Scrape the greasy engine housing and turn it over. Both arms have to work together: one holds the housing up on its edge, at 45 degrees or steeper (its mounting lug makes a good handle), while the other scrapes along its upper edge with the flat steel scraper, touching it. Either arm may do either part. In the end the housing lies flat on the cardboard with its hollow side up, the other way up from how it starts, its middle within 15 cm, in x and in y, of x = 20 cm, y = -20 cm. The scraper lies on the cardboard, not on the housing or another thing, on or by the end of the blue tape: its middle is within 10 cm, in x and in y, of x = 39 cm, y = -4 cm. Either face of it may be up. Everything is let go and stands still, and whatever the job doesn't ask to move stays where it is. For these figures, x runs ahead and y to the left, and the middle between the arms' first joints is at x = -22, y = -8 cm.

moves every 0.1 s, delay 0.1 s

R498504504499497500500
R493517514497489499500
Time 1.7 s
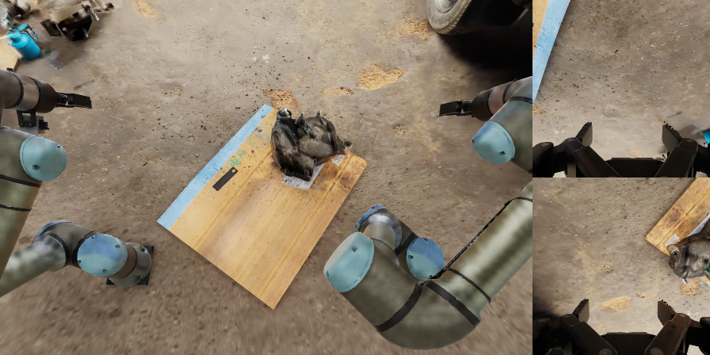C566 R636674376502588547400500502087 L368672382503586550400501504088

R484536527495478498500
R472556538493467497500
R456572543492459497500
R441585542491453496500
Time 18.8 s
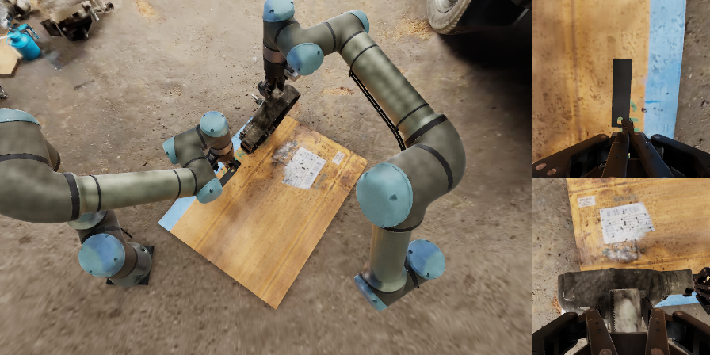C566 R509702414500600500428500430050 L466758375502600507419498558000

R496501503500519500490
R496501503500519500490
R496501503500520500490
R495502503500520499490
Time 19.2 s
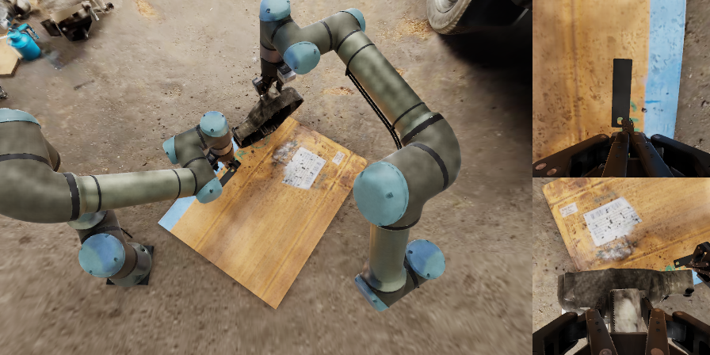C566 R507701414500600501414500450050 L466758375502600507419498558000

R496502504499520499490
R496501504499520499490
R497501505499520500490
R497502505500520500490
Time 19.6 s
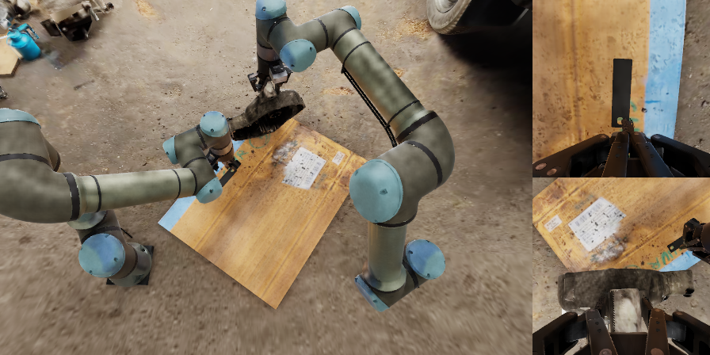C566 R505701416500600500404500473050 L466758375502600507419498558000

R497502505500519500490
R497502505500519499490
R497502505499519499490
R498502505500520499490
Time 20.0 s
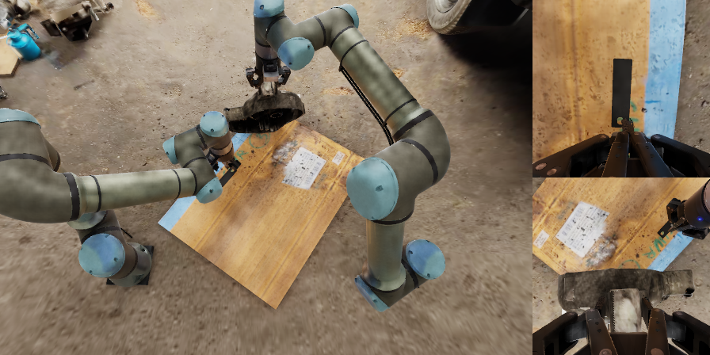C566 R503701417500600500400500494050 L466758375502600507419498558000

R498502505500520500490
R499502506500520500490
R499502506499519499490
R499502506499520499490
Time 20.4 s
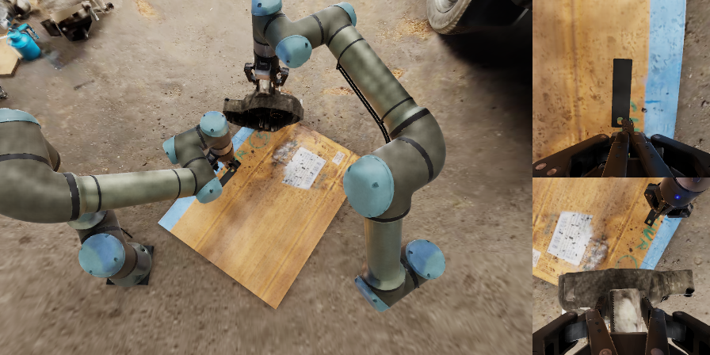C566 R502701420500600501402499522050 L466758375502600507419498558000

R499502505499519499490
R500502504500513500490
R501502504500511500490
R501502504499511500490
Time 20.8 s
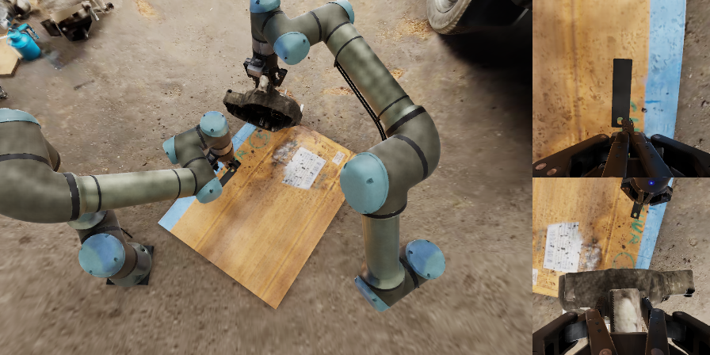C566 R502701421500600501408499539049 L466758375502600507419498558000

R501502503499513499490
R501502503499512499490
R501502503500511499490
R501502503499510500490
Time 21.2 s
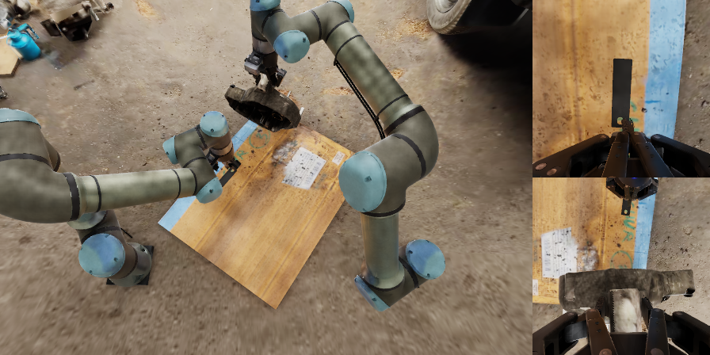C566 R502701422500600500415500553049 L466758375502600507419498558000

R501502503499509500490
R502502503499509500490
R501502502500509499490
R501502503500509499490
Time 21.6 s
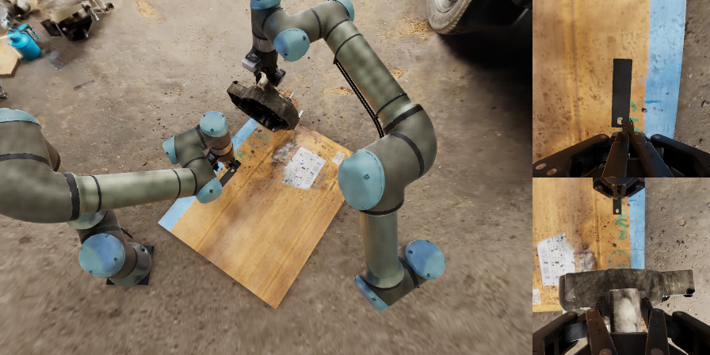C566 R502701423500600500421500562049 L466758375502600507419498558000

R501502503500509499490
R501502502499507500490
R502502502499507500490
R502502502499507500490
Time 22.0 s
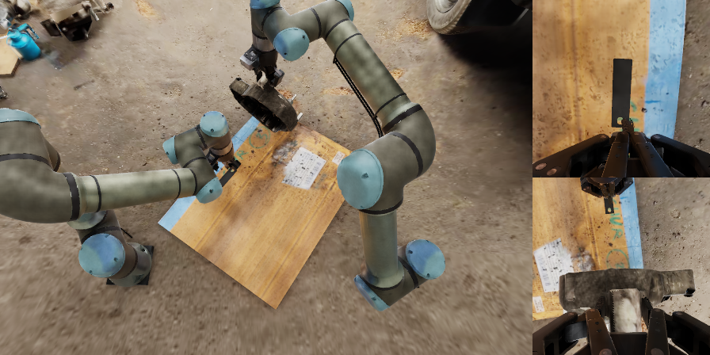C566 R502701424500600500428500569049 L466758375502600507419498558000

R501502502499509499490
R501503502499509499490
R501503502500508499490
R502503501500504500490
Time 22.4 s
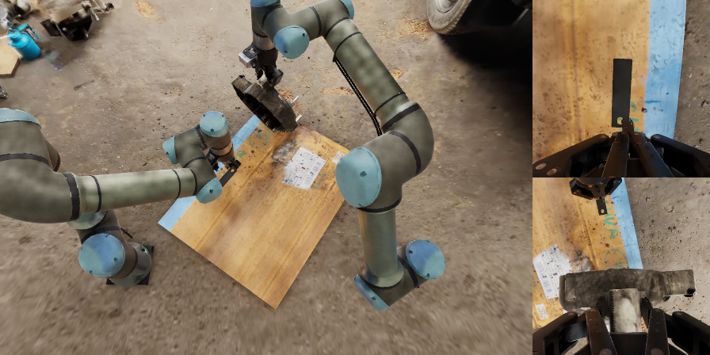C566 R502701425500600500436500576049 L466758375502600507419498558000

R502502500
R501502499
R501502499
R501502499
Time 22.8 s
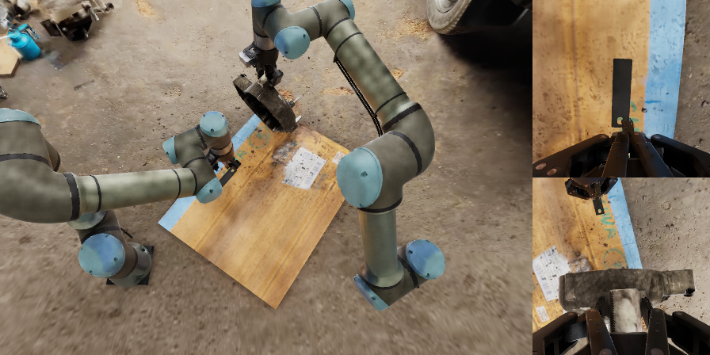C566 R502701426500600501437499578049 L466758375502600507419498558000

R501502499
R501502499
R501502499
R501502499
R501502499
R501502499
R501502499
R501502499
R501502499 L501504498499501500540
R501502499 L502509496498501501540
R501502499 L503511496497501501540
R501502499 L502512497497501501540
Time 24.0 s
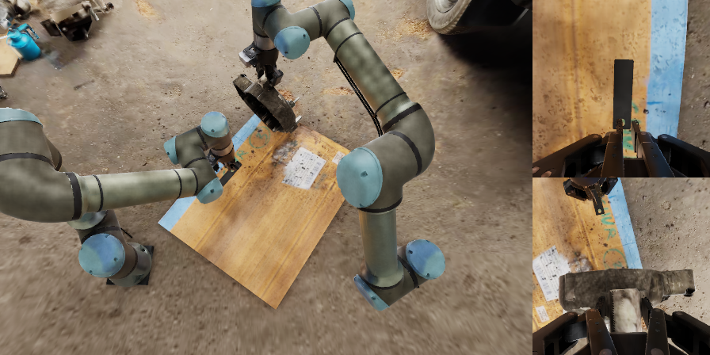C566 R502701426500600501437499578049 L467760374502600506419498559020

R501502499 L502510499497501501532
R501502499 L501510499498501501518
R501502499 L501509500498501501506
R501502499 L500508500
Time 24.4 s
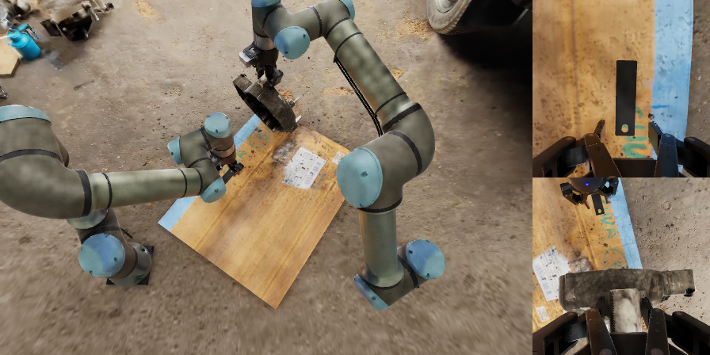C566 R502701426500600501437499578049 L468763373500600502420499560058

R501502499 L500508500
R501502499 L501506500499500500500
R501502499 L499508499
R501502499 L499507500
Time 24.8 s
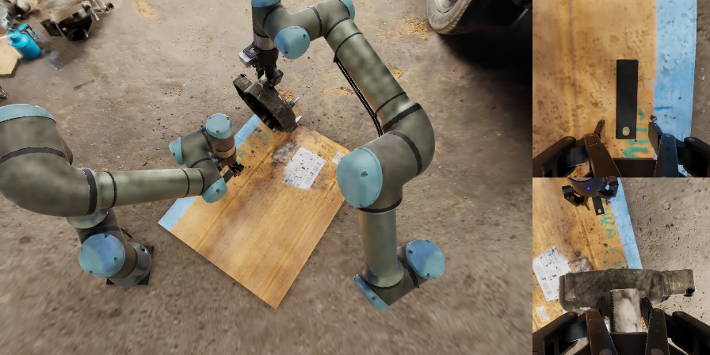C566 R502701426500600501437499578049 L468766373500600501420499560058

R501502499 L500506500499501500500
R501502499 L500505500
R501502499 L500504500
R501502499 L500503501
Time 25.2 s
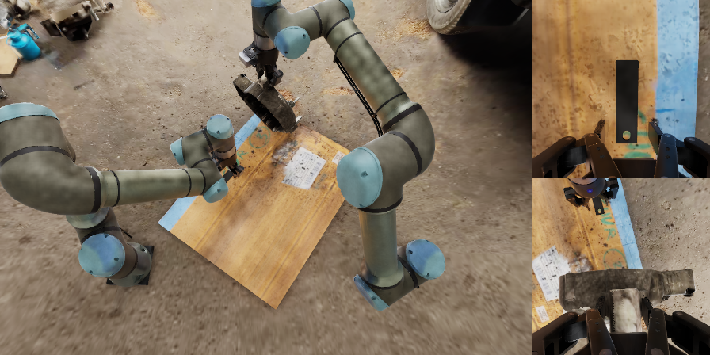C566 R502701426500600501437499578049 L467767373500600500421500561058

R501502499 L500504501
R501502499 L500504500
R501502499 L500504500
R501502499 L499504500
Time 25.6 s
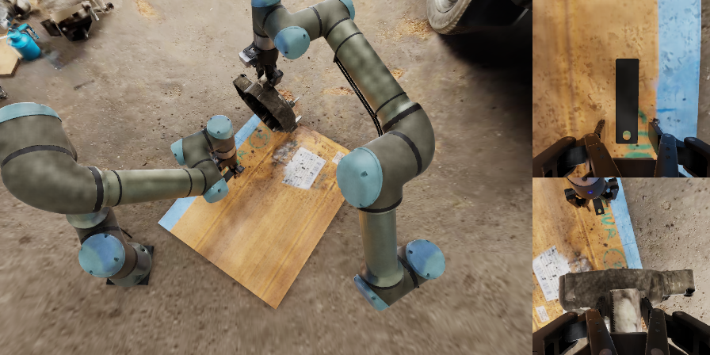C566 R502701426500600501437499578049 L468768373500600500421500561058

R501502499 L499504500
R501502499 L499504500
R501502499 L500504500
R501502499 L500505500
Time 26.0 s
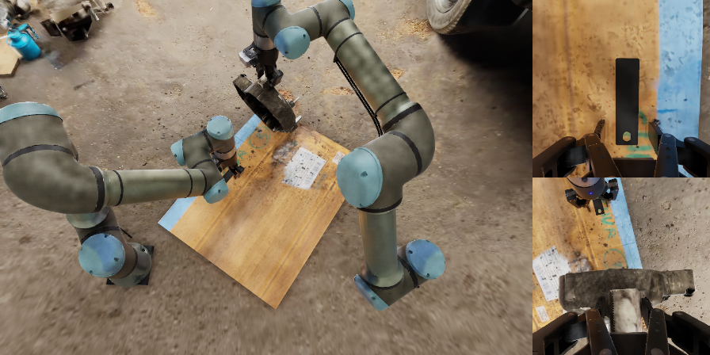C566 R502701426500600501437499578049 L468769373500600500421500561058

R501502499 L499505500
R501502499 L499504500
R501502499 L499504500
R501502499 L500503500
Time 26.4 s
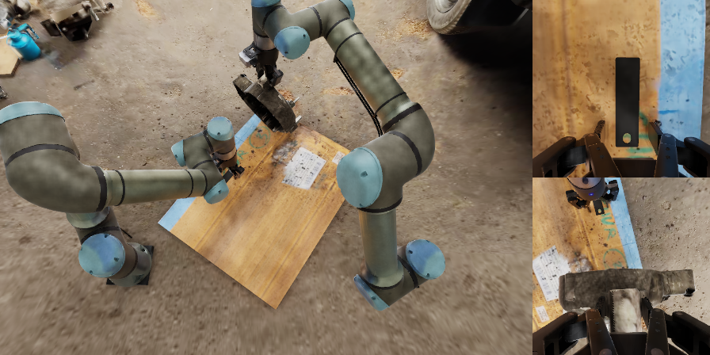C566 R502701426500600501437499578049 L468770373500600500421500561058

R501502499 L499502500
R501502499
R501502499
R501502499
R501502499
R501502499
R501502499
R501502499
R501502499
R501502499
R501502499
R501502499
R501502499 L500500500500500500460
